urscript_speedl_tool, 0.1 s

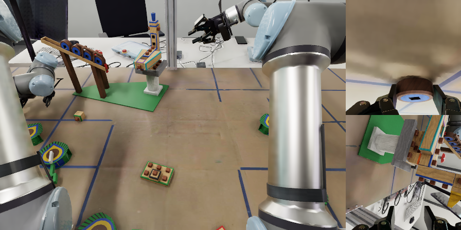R 90 337 925, -87 49 11, -50 -85 -16, 43. L -719 570 671, -68 70 -21, 28 -1 -96, 51. Camera 587, 0 67 75, 100 1 0

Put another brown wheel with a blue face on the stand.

speedl(in_tool([0.000, 0.000, 0.000, 0.00, 0.00, 0.00]), a=5) # right
rq_move(127) # right
speedl(in_tool([-0.034, 0.002, -0.034, 0.00, 0.00, 0.00]), a=5) # left
rq_move(223) # left
